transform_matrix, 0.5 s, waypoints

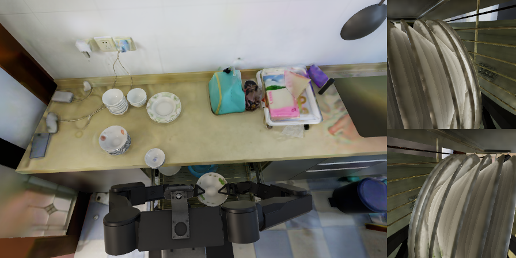R 181 -227 -237, -5 87 -49, -3 48 87, 90. L 192 -88 -246, -7 -86 -50, 5 50 -87, 71. Camera -11 -49 1021, 46 -2 -89, -7 -100 -1
right matrix: -0.998 -0.032 -0.052 0.181 -0.061 0.484 0.873 -0.227 -0.003 0.874 -0.486 -0.237; gripper: 0.090
left matrix: -0.997 0.050 -0.066 0.192 0.082 0.497 -0.864 -0.088 -0.011 -0.866 -0.499 -0.246; gripper: 0.071

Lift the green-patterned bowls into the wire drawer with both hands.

right matrix: -0.999 -0.023 -0.043 0.185 -0.048 0.539 0.841 -0.243 0.004 0.842 -0.540 -0.233; gripper: 0.091
left matrix: -0.997 0.041 -0.059 0.193 0.072 0.504 -0.860 -0.086 -0.005 -0.863 -0.506 -0.249
